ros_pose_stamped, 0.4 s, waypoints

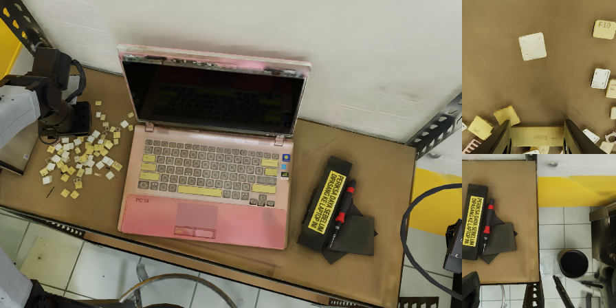R 280 -356 311, 47 -2 -88, 0 -100 2, 98. L 379 382 15, 13 6 -99, 34 -94 -1, 39. Camera 123 -36 895, 31 8 -95, 25 -97 0
right_pose: {position: {x: 0.2803, y: -0.3555, z: 0.3110}, orientation: {x: 0.970, y: 0.005, z: 0.242, w: 0.010}}
right_gripper: {position: 0.0980}
left_pose: {position: {x: 0.3790, y: 0.3820, z: 0.0155}, orientation: {x: -0.983, y: -0.171, z: -0.067, w: 0.018}}
left_gripper: {position: 0.0386}

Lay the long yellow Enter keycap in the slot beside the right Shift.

right_pose: {position: {x: 0.2803, y: -0.3555, z: 0.3111}, orientation: {x: 0.970, y: 0.005, z: 0.242, w: 0.010}}
right_gripper: {position: 0.0982}
left_pose: {position: {x: 0.3750, y: 0.3704, z: 0.0867}, orientation: {x: -0.983, y: -0.166, z: -0.070, w: 0.018}}
left_gripper: {position: 0.0343}
